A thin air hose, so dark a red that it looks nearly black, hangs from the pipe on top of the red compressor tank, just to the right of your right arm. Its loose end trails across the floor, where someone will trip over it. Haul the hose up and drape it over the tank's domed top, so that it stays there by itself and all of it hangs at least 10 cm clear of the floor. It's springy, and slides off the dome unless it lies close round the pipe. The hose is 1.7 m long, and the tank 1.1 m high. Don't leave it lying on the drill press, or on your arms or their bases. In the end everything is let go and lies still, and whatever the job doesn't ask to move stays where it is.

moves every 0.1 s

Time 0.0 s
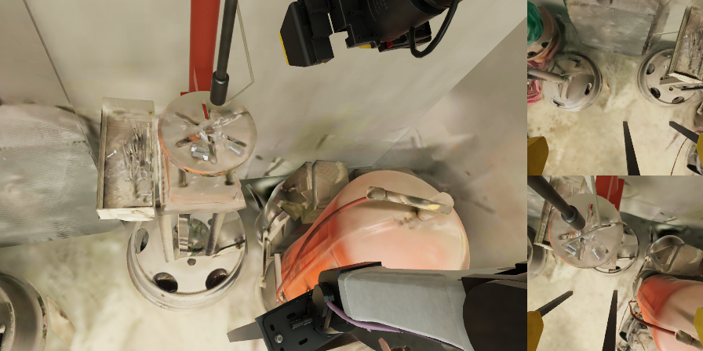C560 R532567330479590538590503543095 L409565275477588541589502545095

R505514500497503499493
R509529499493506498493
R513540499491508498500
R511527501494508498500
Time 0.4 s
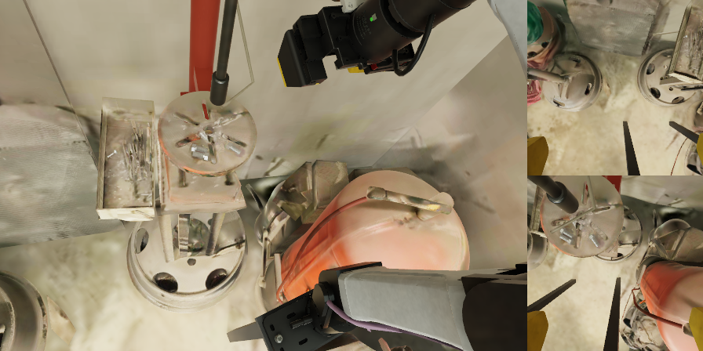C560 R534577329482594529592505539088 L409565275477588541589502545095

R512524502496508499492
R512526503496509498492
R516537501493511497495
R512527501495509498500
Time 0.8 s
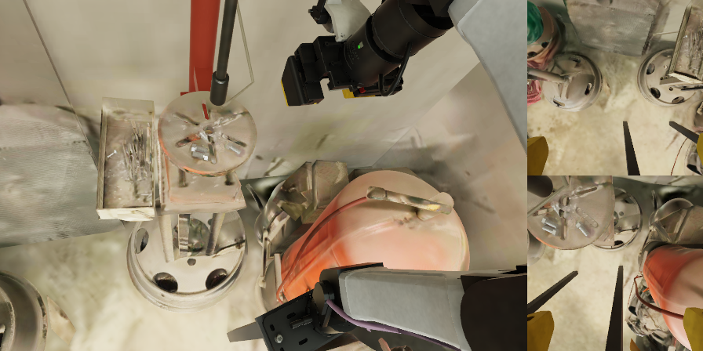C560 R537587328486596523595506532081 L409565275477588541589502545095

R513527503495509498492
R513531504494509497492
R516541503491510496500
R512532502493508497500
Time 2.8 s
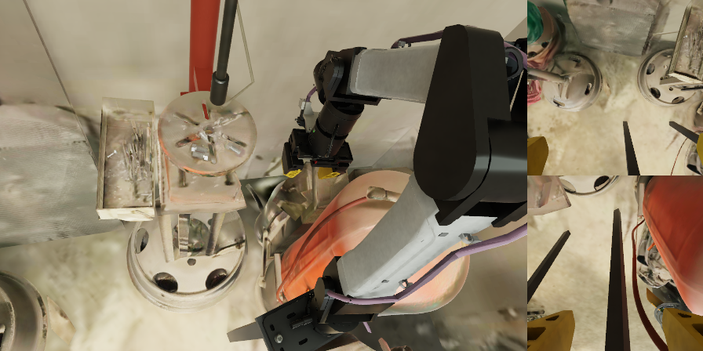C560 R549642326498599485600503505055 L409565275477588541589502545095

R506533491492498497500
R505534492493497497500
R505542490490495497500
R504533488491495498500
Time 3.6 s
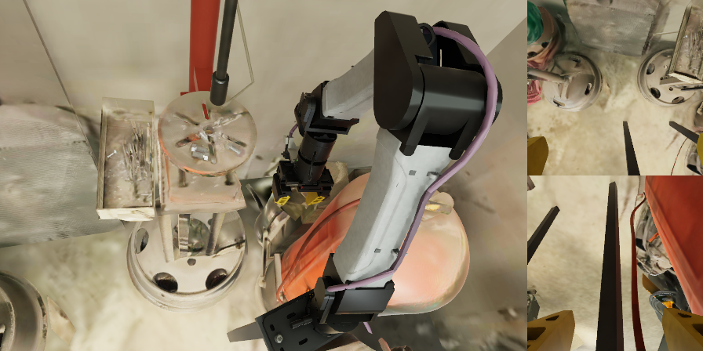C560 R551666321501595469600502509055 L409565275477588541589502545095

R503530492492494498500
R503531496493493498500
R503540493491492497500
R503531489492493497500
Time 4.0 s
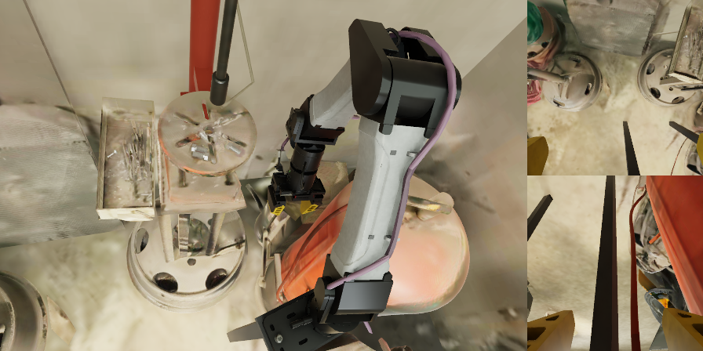C560 R551677320504593463599502514055 L409565275477588541589502545095

R504530487492492497495
R505531489492491497495
R505540487490490497500
R505530486491491498500
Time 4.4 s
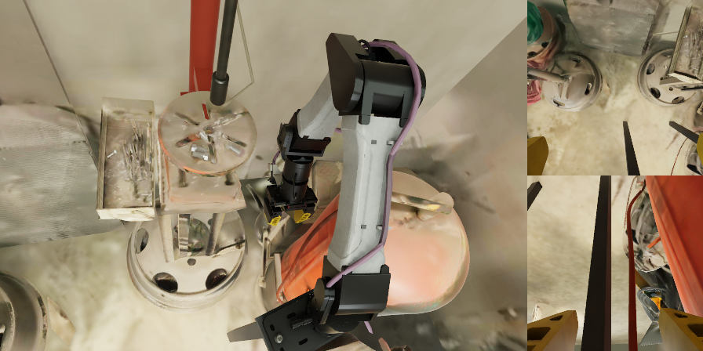C560 R552689318507591458598501519050 L409565275477588541589502545095

R506529484490491497500
R506530484491490497500
R507538482490489496500
R506528480490490497500
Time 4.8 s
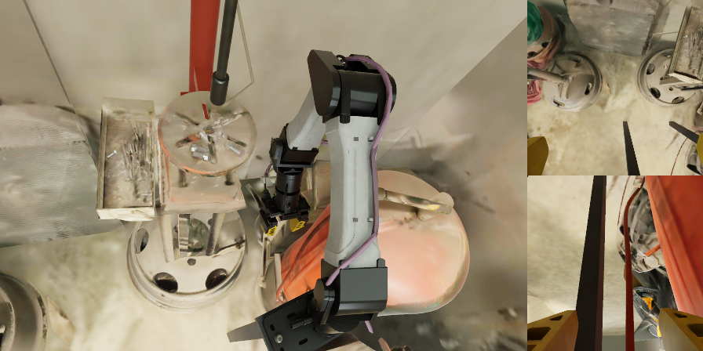C560 R552700315512588454596501526050 L409565275477588541589502545095

R508527478489490496500
R508529481490489496500
R509536479489487496500
R508526476489489496500
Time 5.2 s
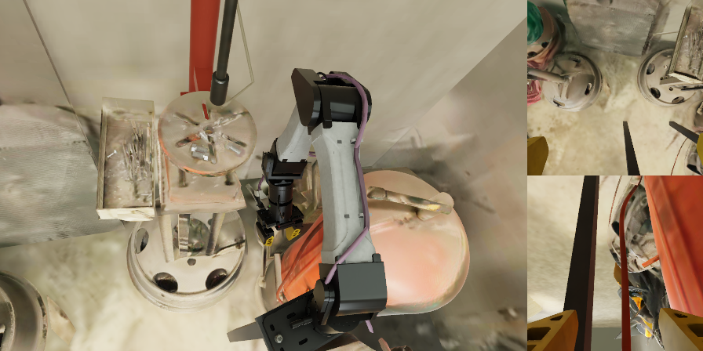C560 R554711312518585451594500534050 L409565275477588541589502545095

R509525475489489496500
R510527477489488496500
R510533477489487496500
R509525475488489496500
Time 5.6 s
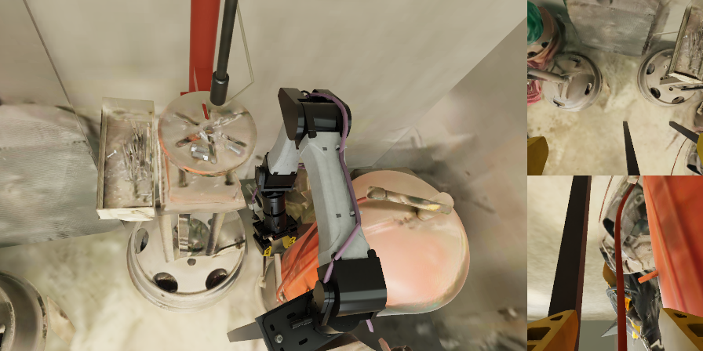C560 R555723309524583449591499542050 L409565275477588541589502545095

R509519474488490496495
R509514478489491496495
R509512478489491496500
R509509475488492496500
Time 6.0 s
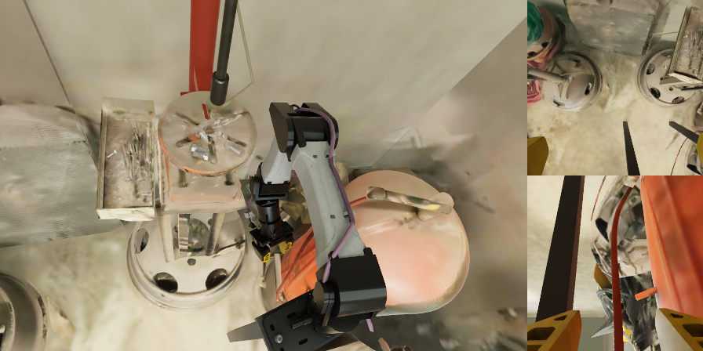C560 R556730307529582450588499548046 L409565275477588541589502545095

R509505473487493496500
R509502475488494496500
R508500476488494496500
R508499476488494496500
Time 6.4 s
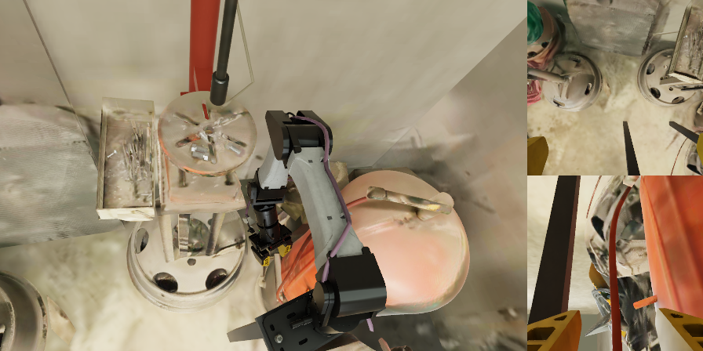C560 R556734306531580449586498551046 L409565275477588541589502545095

R508499475488494497500
R508499474488494497500
R508496475488495497500
R507494477488496497500
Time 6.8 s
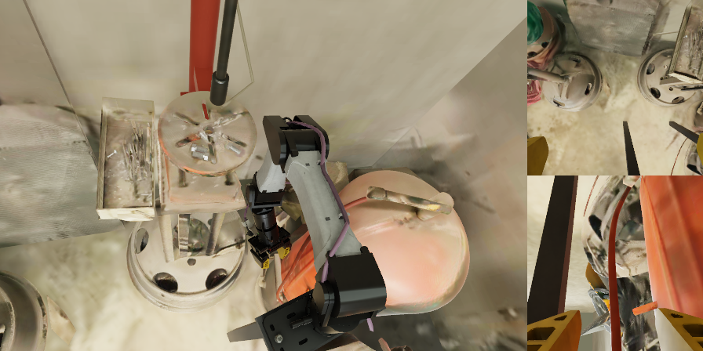C560 R557737305533580449585499553046 L409565275477588541589502545095

R507492478489496497500
R506491479489497497500
R507491478489497497500
R507491477489497497500
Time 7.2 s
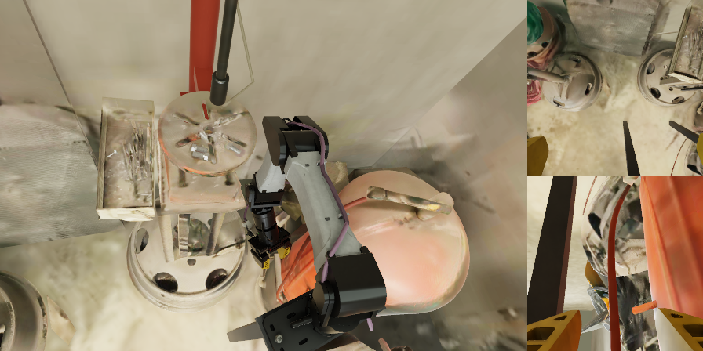C560 R557737304534578448584499554046 L409565275477588541589502545095

R506491479490497497500
R504492484492498498500
R502495492496499499500
R501497497
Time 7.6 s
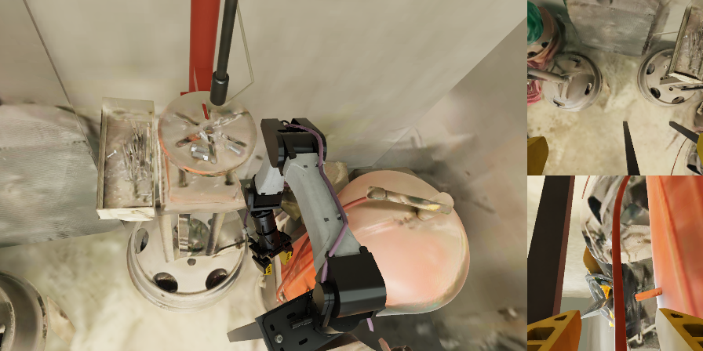C560 R558735300536574444583501555046 L409565275477588541589502545095

hold
hold
hold
R504508494500500500494
R509516487500500500494
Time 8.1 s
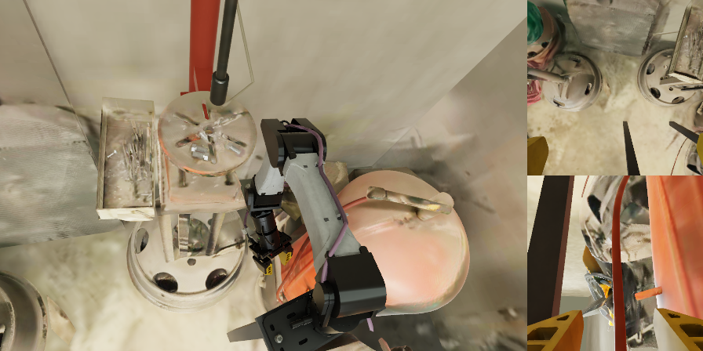C560 R559735299537574443583502556042 L409565275477588541589502545095

R512523483500500500492
R512524483501500500494
R510522491503500500500
R506516502505500501500
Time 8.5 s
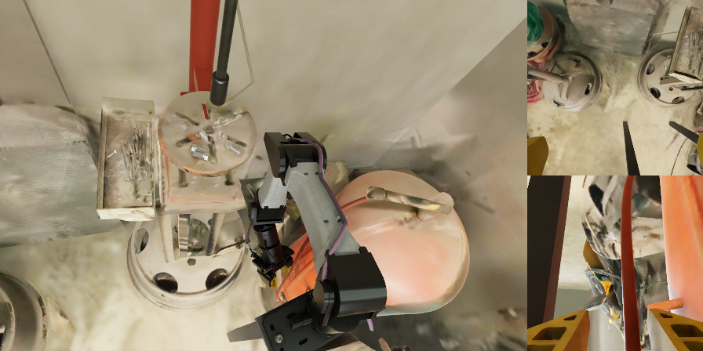C560 R562740291537571440583503556036 L409565275477588541589502545095

R504514506506500501494
R504513505505500501494
R504514502504500501500
R504514499503501500500
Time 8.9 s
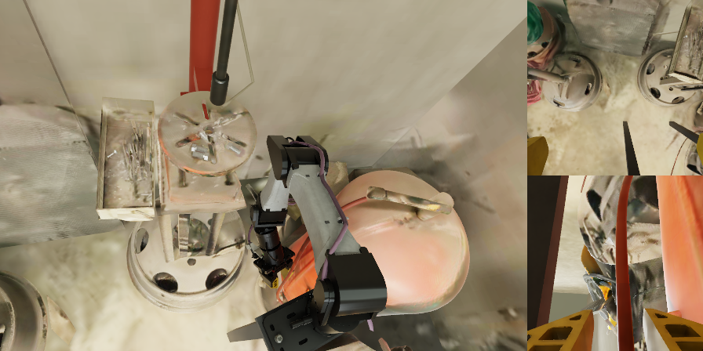C560 R563743291537572442583503556031 L409565275477588541589502545095

R504512499503501500500
R504512500504500500500
R504511501504500500500
R503510503504500501470
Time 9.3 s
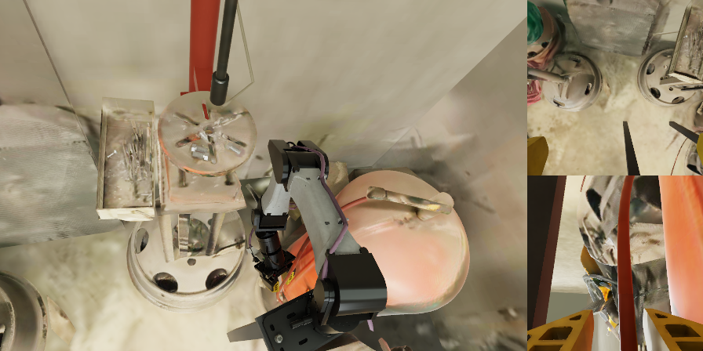C560 R564745289537572442583503556021 L409565275477588541589502545095

R502508504503501501470
R501506506504501501489
R500506506504501500492
R500505505503501500492
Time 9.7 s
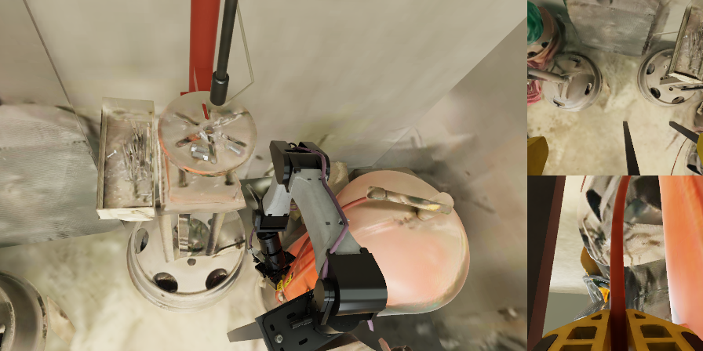C560 R565746289537572442583503556009 L409565275477588541589502545095

R500505505503501500492
R500505505503501500492
R500504504
R500503502
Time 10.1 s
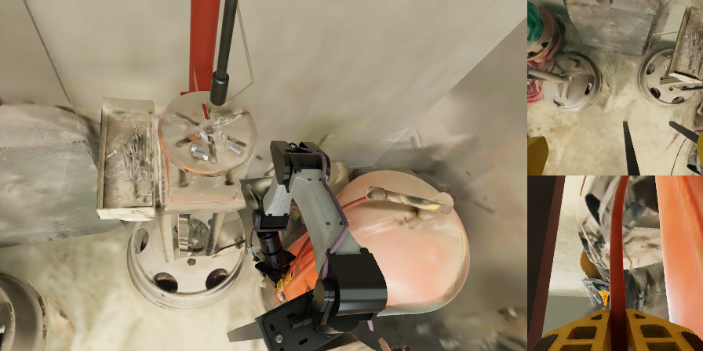C560 R565747290537574443583502556009 L409565275477588541589502545095

R500502501
hold
hold
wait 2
R493481512504505502492
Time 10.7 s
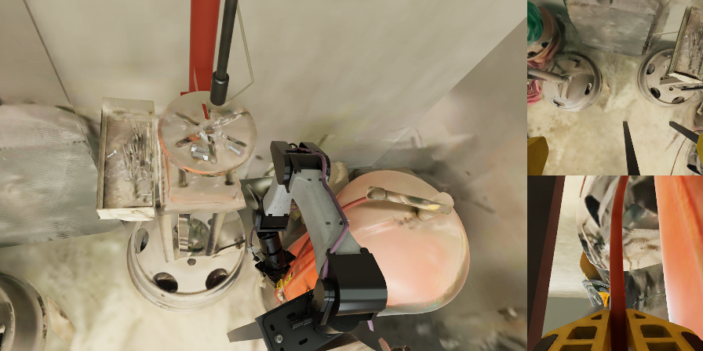C560 R565747290537574444583502556009 L409565275477588541589502545095

R486462524507510504492
R480445536510515505492
R475441554515517506492
R474441559517518507492
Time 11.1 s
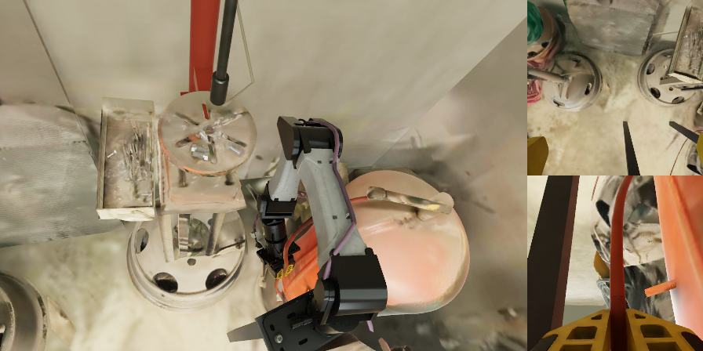C560 R560731298528579446589500546009 L409565275477588541589502545095

R475439549515518507492
R478436537513518506492
R481433529511517506492
R484430526511516506492
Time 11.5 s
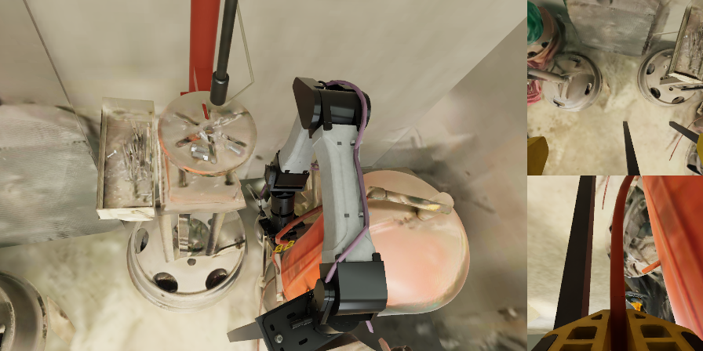C560 R555712310516588455595498531009 L409565275477588541589502545095

R486429527512516506492
R488427525512515505492
R489426523511514505492
R490425519510514505492
